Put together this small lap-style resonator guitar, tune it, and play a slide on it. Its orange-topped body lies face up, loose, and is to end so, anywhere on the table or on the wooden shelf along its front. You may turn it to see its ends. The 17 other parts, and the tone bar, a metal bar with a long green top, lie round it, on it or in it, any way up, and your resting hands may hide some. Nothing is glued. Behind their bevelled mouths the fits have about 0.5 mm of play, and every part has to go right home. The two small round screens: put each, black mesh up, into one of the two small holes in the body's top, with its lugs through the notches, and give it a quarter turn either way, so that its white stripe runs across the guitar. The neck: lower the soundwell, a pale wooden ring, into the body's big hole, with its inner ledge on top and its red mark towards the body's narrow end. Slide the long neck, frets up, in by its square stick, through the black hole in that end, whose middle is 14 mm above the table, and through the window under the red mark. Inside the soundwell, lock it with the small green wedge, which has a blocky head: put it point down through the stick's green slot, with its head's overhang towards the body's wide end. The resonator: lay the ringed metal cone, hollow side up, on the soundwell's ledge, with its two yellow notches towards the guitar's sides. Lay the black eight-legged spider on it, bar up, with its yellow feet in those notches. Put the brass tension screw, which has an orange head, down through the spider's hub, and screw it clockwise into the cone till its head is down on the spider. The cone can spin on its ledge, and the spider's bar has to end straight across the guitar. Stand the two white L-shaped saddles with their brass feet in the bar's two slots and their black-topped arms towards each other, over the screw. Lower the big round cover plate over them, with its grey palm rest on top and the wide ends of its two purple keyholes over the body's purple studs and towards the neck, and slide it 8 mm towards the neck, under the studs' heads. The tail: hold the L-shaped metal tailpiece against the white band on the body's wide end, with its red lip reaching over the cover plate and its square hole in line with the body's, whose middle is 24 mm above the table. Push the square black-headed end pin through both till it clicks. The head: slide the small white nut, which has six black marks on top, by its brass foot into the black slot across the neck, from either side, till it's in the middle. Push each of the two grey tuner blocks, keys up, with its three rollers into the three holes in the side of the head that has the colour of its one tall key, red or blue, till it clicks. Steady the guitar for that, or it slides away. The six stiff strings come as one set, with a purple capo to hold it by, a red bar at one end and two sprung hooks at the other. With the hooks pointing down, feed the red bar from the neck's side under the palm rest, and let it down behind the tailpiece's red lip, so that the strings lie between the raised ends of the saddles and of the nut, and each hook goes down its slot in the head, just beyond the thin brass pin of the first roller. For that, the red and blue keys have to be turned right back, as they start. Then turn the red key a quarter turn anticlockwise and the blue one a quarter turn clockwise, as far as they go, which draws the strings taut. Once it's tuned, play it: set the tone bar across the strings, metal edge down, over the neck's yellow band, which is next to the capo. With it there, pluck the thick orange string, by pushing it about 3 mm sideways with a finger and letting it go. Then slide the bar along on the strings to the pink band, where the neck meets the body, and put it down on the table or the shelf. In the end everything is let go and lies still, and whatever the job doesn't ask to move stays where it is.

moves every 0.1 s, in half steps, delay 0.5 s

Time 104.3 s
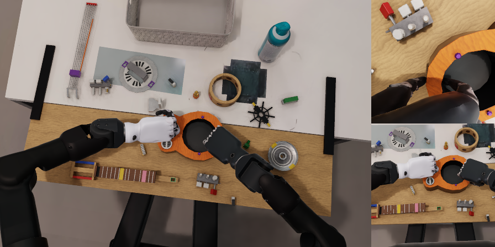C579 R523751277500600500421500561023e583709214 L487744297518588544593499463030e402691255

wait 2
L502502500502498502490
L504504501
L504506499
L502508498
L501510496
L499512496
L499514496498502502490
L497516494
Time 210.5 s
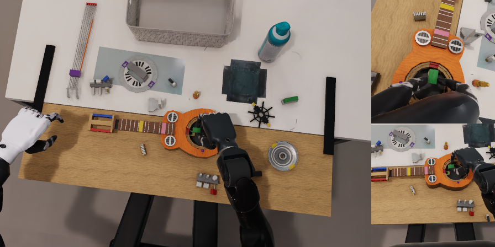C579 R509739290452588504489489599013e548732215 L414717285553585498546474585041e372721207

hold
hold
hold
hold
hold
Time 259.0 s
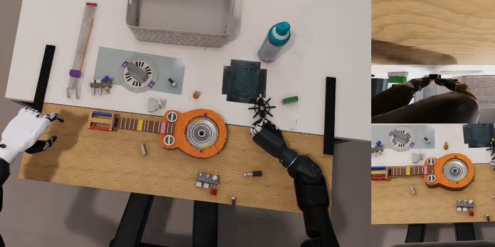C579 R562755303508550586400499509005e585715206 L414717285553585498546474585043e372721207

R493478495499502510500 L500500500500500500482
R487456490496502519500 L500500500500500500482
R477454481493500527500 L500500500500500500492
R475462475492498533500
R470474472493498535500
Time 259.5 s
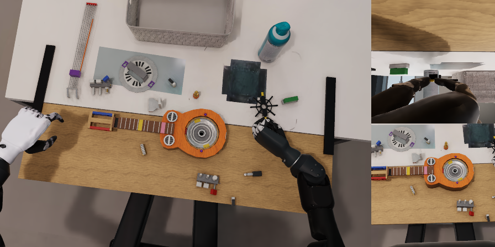C579 R562751303508549587400500509005e587713205 L414717285553585498546474585043e372721207

R466480470493498535500
R464482470493498537500 Le492492497
R464482470491498538500 Le492492497
R464482470491498538500
R462482471491498538500
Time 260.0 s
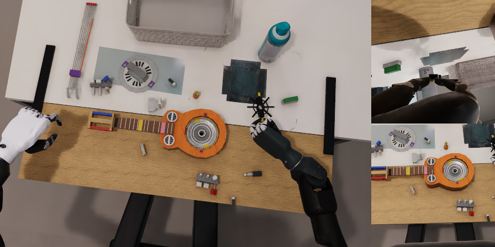C579 R557742299497554584403478510005e590713201 L414717285553585498546474585027e372721207

R462484471491498538500e500512482
R460484471493496537500e500512482
R462484471493496535500
R462482473493496537500
R462484473493498535500 L530496496507506495500
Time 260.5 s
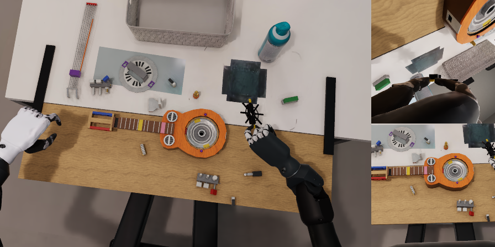C579 R549736293478556580415449512005e590717196 L414717285552585498546474585027e371720207

R464486474492498533500 L560494494515512488500
R473488479495498527500e494510489 L566496493514512486500
R475490481495498523500e497506490 L568500493512512486500
R475488481495498523500 L572496495514514486500
R473484481497498525500 L582496491516516484500
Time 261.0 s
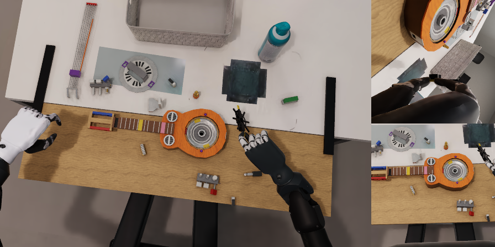C579 R540731287458551575435425515005e589720192 L414716285553585499546473585027e372721207

R482492488498500514500 L556498495511510491500
R482490488496500517500 L556496495513510490500
R482484486495502523500 L564492496517512488500
R476484483495500527500 L580492494518516484500
R482492488498500516500 L556498493511510489500
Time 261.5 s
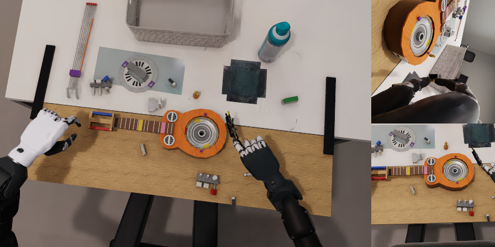C579 R534727282446544572454413518005e587724188 L430715284563578503549458576027e379728207

R482492488498500516500 L556496495511510489500
R482486486497500523500 L564494496514512486500e529516504
R476486483495500525500 L580494494516514484500e535518507
R482492488496500517500 L554500495509510493500
R482490488496500517500 L556498495509510491500
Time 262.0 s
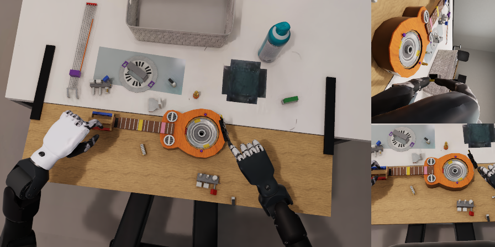C579 R529725279439537570468408522005e584728185 L444714283571570505551444566027e388735208

R482486486495500523500 L564494498515512488500
R476484483495500527500 L580494494516516484500e538512513
R482490488496500517500 L556496495511510489500e511500511
R482490488496500517500 L554498495511510491500
R482486486495502523500 L562496498515512488500
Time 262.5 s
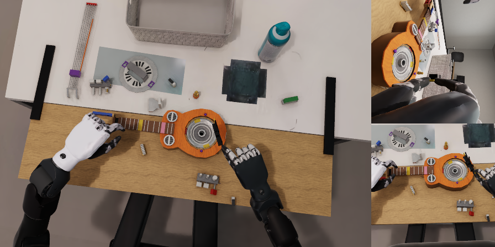C579 R524722276433530568483405525005e580732183 L458713282578562506550433555027e395738209

R476486483495500527500 L580496494516514486500
R482492486496500519500 L558496494509510491500e509494523
R484490488496500517500 L556494495509510489500e500486528
R484488488496502519500 L554498499513510492500
R482488486497500521500 L558500498513512492500
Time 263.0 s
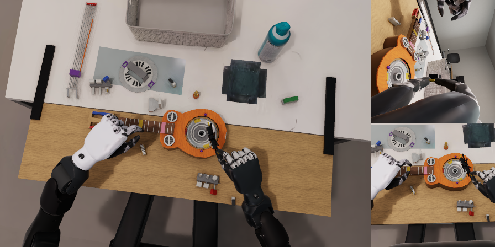C579 R520719273428521566499404529005e576735180 L471711281585553506546422542027e401740211

R482490488496500519500 L554498495511512491500
R489494491498500512500 L536496497507506493500e498484529
R489492491498500512500 L530500498504504497500e486480528
R489492493498500512500 L524506499504504501500
R487492492498500512500 L522504501
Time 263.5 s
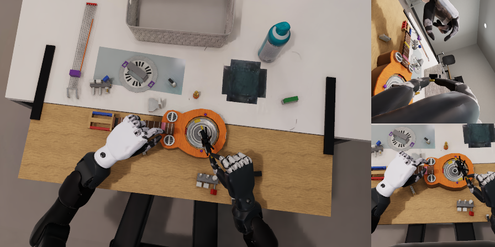C579 R516716269425511566514406532005e570739178 L485710280590544503541414530027e406740216

R489494493497500510500 L520504499e496486519
R489496493497500510500 L520502497502504498500e491484523
R491496493497502510500 L518504498
R491496493497502510500 L516504502504502499500
R491496493497500508500 L516502500
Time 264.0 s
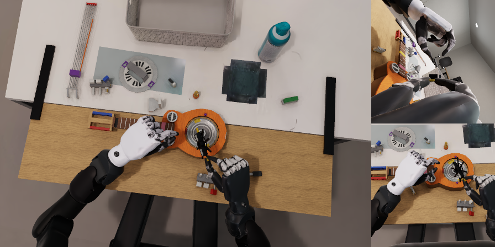C579 R513714267424504565524409534005e566742176 L493711279592539501538411524027e408738220

R494498497 L510502499e496490513
L506498497e492488513
hold
hold
hold
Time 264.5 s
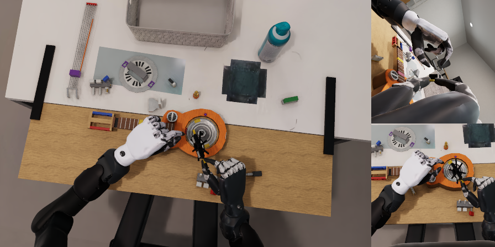C579 R511713266424500565531412536005e562744174 L497712279593538501537410523027e408737223

hold
hold
hold
hold
hold
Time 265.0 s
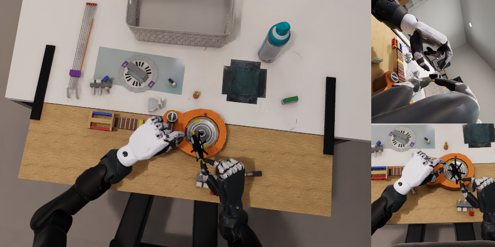C579 R511713266424499565532413536005e562744174 L498712279592538500537410522027e408736225

hold
L510500499
L518500498502500502500
L524500497
L524500495
L518500498e504492514
L516504498e502490514
L516506498
L512506502
L510508503
L510506503
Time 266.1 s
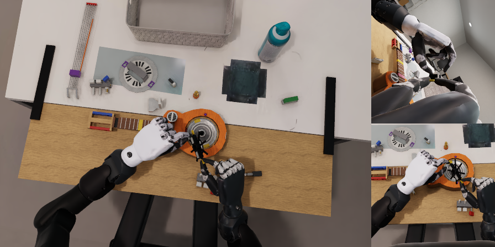C579 R511713266424499565532413537005e561744174 L501711278593538501537409521027e410736226

L506504501
L504502501
L502502502
hold
hold
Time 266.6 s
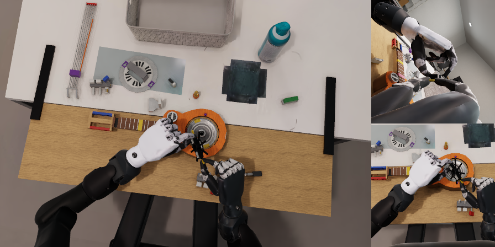C579 R511713266424499565532413537005e561744174 L504712278592538500537410521027e411735227

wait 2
L500502500502500502473
L500502500502500502473
L500500500500500500490
L500500500500500500490
L498500500500500500490
hold
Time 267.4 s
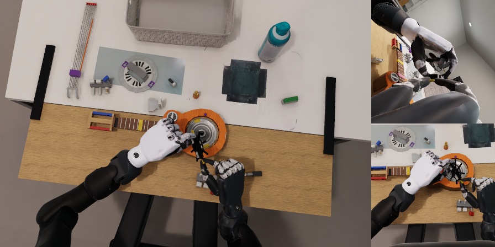C579 R511713266424499565532413536005e561744174 L505712278592539501538410521020e412735227

hold
hold
hold
R500500500500500500520
R500500500500500500520
R500500500500500500511
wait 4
R507500495
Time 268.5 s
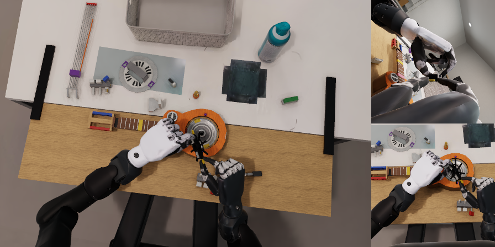C579 R511713266424499565533413536014e562744174 L505712278592539501538410520013e412735227

R513500490
R518500484
R522500483
R522500485
R515498490
R513498490
R513498490
R517498488
R517498488
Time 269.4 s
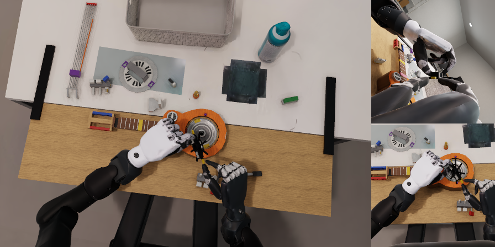C579 R513713263424499565532413538015e563744171 L505712278592539501538410520013e412735227

R515498490
R509498495
R506496497
R504496499
R504496499
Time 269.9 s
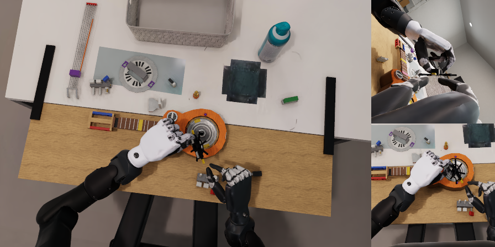C579 R515713261424500565532413538015e565743169 L505712278592539501538410520013e412735227

hold
hold
hold
hold
L503514508496500515491
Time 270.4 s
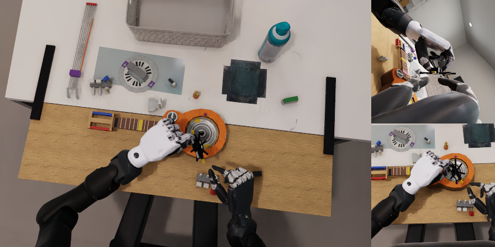C579 R517713260424499565532413537015e566742167 L505712278592539501538410520013e412735228

L508526515494502529491
R530502500487498492500 L507530521493502537491
R561504500473496481500 L507524523493502535491
R550504499481500480500 L504510516497500521491
R552502497483498480500 L506510513497502521491
R560508498473496479500 L506522515494502529491
R553506501481500480500 L504514514497502523491
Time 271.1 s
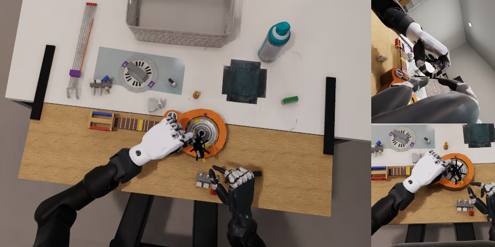C579 R517713260424500564532414539015e568741167 L506717280586550498549416523013e411733230

R554504499481498478500 L504512518497500523491
R561510500471496478500 L507524519492500529491
R555504503481500480500e543454490 L506516515495500521491
R555502501481498478500e539450491 L506512517497502523491
R562506498471496480500 L507522519494502529491
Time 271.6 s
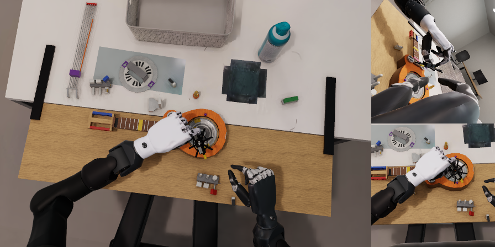C579 R531714260423522560520419555015e583731164 L508722283573569494567431526013e411727237

R552504499482498482500 L506514515495502521491
R557502501481498478500 L510512515495502521491
R563508500471496478500 L510524515492502531491
R553502503481498480500 L510516513495502523491
R557496505483498478500 L512508513497502521491
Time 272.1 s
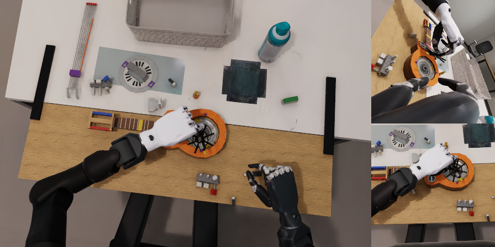C579 R542715260426543551508430571015e595719163 L508728287557582489580448529013e413721243

R563506500473496479500 L510520515494502529491
R555504503479498481500 L509516511495502521491
R551498505484498482500 L511510511496504519491
R545500502482498484500 L507516509495504521491
R551502503482500482500 L508516511497502521491
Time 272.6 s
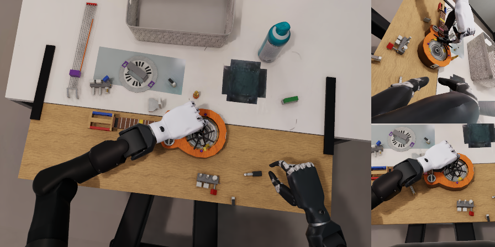C579 R555716260432562540496443582015e604703163 L510733290539591484589468531013e418714249

R534500502486498488500 L509508507498502514491
R529500502489498491500 L506510503497502510491
R524502501489498491500 L504512501497502506491
R524502501491500491500 L504514501499500506491
R520502501493500493500 L502512500
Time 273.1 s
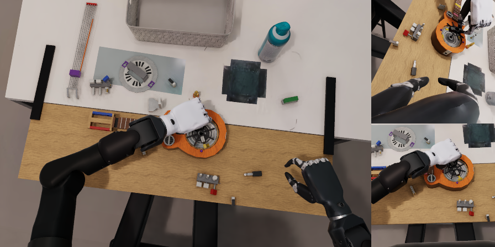C579 R567717260440576526488459591015e609691165 L511738293521596479594487531013e424708253

R518504500491500495500 L504510499499502504491
R516504500491498495500 L502510502499502504491
R516502500493498495500 L503510504499500506491
R514502500493500495500 L502508502
R508502499 L502504500
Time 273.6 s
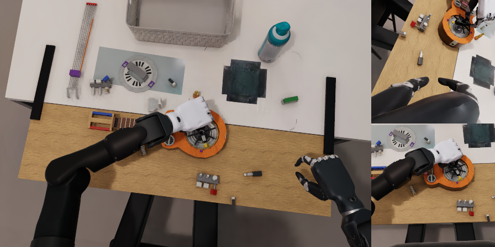C579 R573717260446582519484468593015e610685167 L512741294514596477595494531013e428706255

R502502500
R502504500
R502506500
R502506498
R502504500
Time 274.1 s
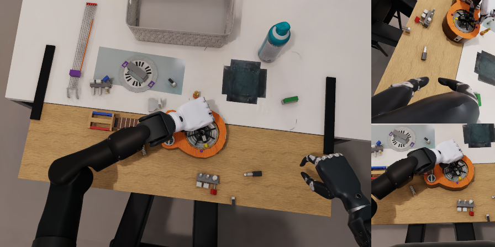C579 R576717260449585514482473595015e610683168 L512743294511596476595497531013e429706255

hold
hold
hold
hold
L500506500
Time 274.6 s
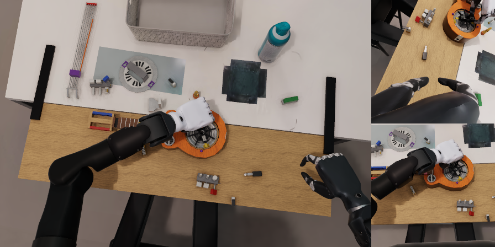C579 R576717260449585513482474595015e610683169 L512744294511596476595497531013e430706255

L502512500
L502516498498498498491
L502510498
L500506500
hold
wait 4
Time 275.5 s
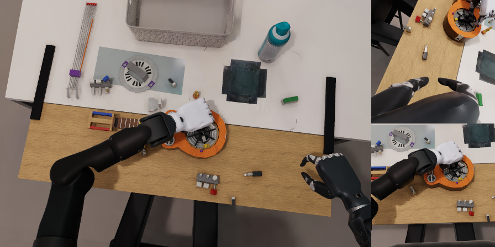C579 R576717260449585513482475595015e610683169 L512746294510596476595498531013e430707255

hold
L502502498
L502504500502498498491
L502506500
L498508498
L498508498
L498510498
L498510498
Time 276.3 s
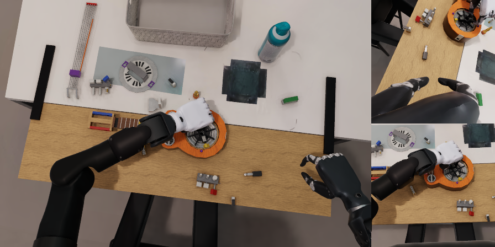C579 R576717260449585513482475595015e610683169 L512746294511596476595497531013e430707254

L498508498
L498508498
L499508496
L498508498
L498508498
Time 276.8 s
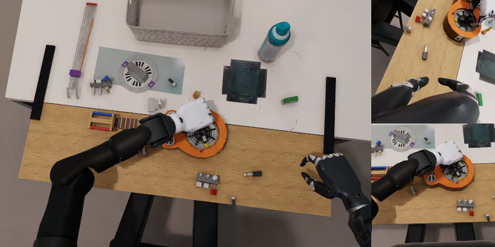C579 R576717260449585513482475595015e610683169 L512746294512596477595495532013e430708254

L500508498
L498508498
L498504498
L498498498
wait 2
L496502501500504502491
L496506501500510502491
L496506501500498500491
L494506499498482500491
L497506496498490500491
L500508498500506500491
L500506500500508500491
L498508500
L498508498
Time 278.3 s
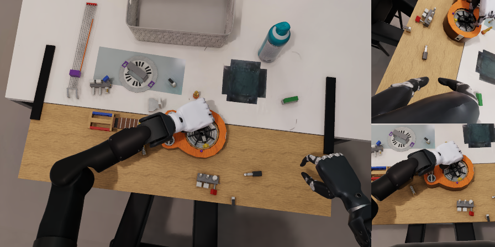C579 R576717260449585513482475595015e610683169 L512746295512596477595496532013e430708254

L498508498
L498508498
L498508498
L498506498
L498508498
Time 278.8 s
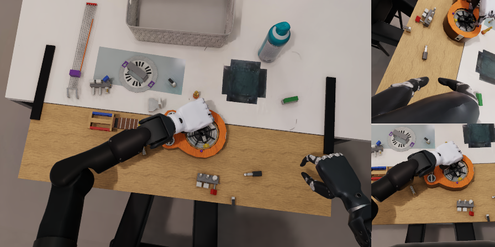C579 R576717260449585513482475595015e610683169 L512746294513596477595495532013e429708254

L498504500
L500500500
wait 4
L500500500500500500514
L500500500500500500512
L500500500500500500509
hold
hold
hold
L500492500
L500484502
L499466504
L497448508
L499458508
L499476508
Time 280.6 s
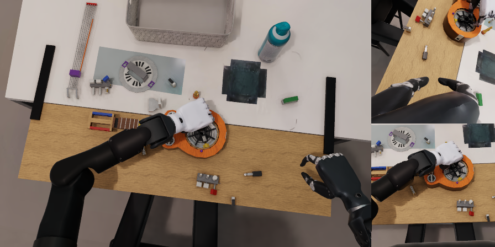C579 R576717260449585513482475595015e610683169 L512746294512597477595496532017e430708254

L498490502
L498494500
L498494502
L498496502
hold
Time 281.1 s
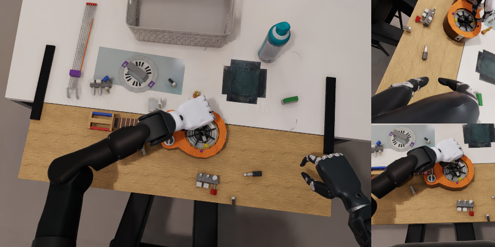C579 R576717260449585513482475595015e610683169 L512741295512596476595496531017e429705255

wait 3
L496500515493488495509
L492502531487476490509
L489506542484470488506
L489510542484468486500
L495508537484470486500
L495506537484470486500
L495506539484470486500
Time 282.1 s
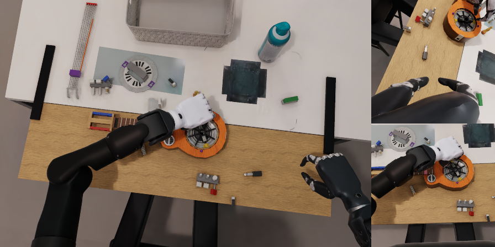C579 R576717260449585513482475595016e610683169 L512740297515596475593495536021e429705255

L493506539484468486500
L493508539484468486500
L495506539484470486500
L495506539484470486500
L495506539486470488500
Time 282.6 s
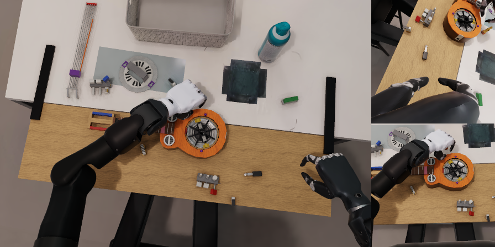C579 R576717260449585513482475595016e610683169 L509741307533589469579492560023e431707254

L499504524491482491500
L503502520493486493500
L501500522493484493500
L501500522493484493500
L500500516493488493500e524504495
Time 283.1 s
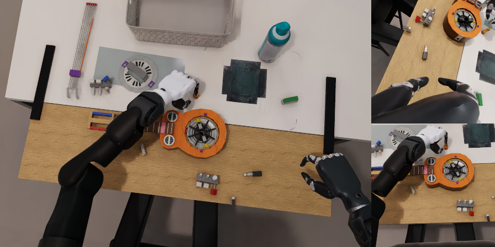C579 R576717260449585513482475595016e610683169 L506743317551580468560494580023e435708254

L506504511495490495500e526506495
L509508509495492495500
L511514507496492497500
L509512509496492497500
L509506507497496496500
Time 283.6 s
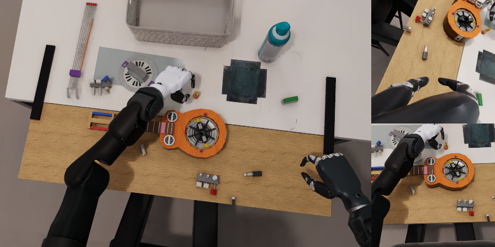C579 R576717260449585513482475595016e610683169 L505743322560575471547496588023e439708254

L508502503
L504500501
L504498499
L504498499
L504498499
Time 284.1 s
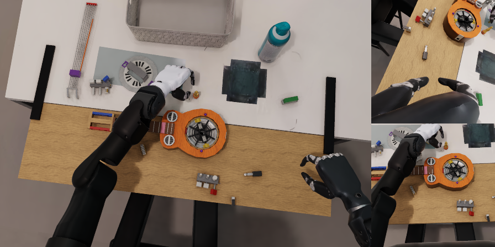C579 R576717260449585513482475595016e610683169 L505746325564571473540499591024e444708253

hold
L504498499
hold
hold
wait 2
L507508495500496500500
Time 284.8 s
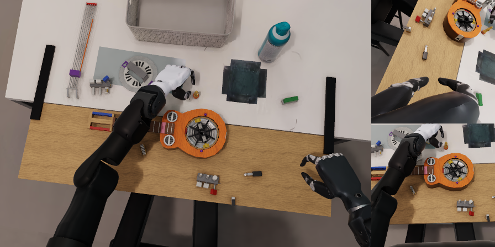C579 R576717260449585513482475595016e610683169 L505746325565571473540499592024e445707253

L511514492498492500500
L513518488498492502500
L511518489
L505512493
L505512495
L506514497
L507516495
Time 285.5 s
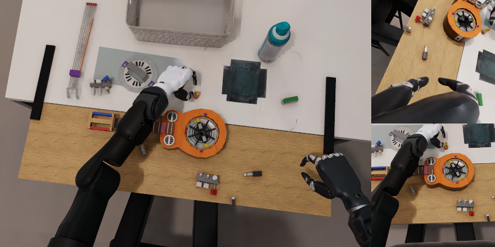C579 R576717260449585513482475595016e610683169 L507746325566571474537499593024e446708252

L503514496e515510490
L502510498e515510490
L505508493
L501508496
L497506496
